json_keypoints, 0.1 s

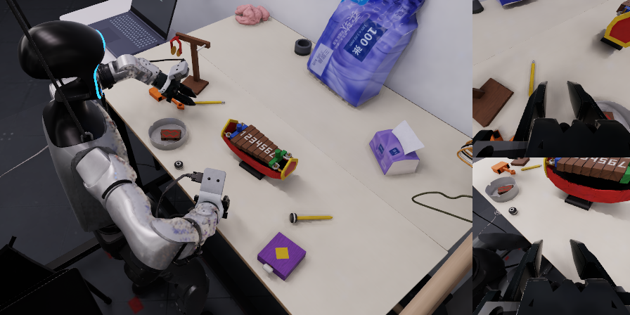R 222 -136 65, 47 64 -60, 77 -63 -7, 44. L 327 225 70, 68 -39 -62, -48 -88 1, 32. Camera -8 -657 851, 32 58 -75, 88 -48 0
{"right": {"points": [165.9, -213.2, 137.3, 197.9, -115.8, 67.3, 247.1, -155.8, 63.0]}, "left": {"points": [244.7, 271.8, 143.8, 314.3, 202.8, 69.9, 339.2, 247.9, 69.2]}}

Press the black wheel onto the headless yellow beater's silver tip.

{"right": {"points": [169.6, -154.6, 130.1, 185.7, -49.6, 65.9, 242.3, -79.6, 63.1]}, "left": {"points": [285.6, 302.3, 134.8, 355.1, 237.9, 56.9, 378.1, 283.5, 56.4]}}
